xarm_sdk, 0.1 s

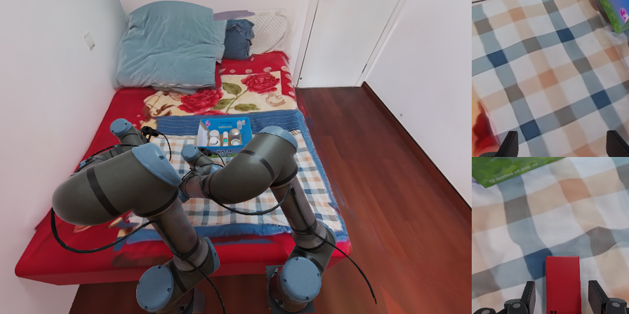R 571 129 58, 30 -10 -95, -32 -95 0, 54. L 601 370 194, 29 -12 -95, -39 -92 -1, 82. Camera -95 -42 987, 65 -1 -76, -5 -100 -3
right.set_servo_cartesian([571.1, 128.5, 58.3, -179.8, -18.1, -19.0])
right.set_gripper_position(519)
left.set_servo_cartesian([600.7, 370.4, 194.0, -179.6, -18.3, -23.0])
left.set_gripper_position(799)

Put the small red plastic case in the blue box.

right.set_servo_cartesian([569.7, 126.4, 47.6, -180.1, -17.9, -19.0])
right.set_gripper_position(481)
left.set_servo_cartesian([601.0, 370.4, 194.0, -179.6, -18.2, -23.1])
left.set_gripper_position(804)
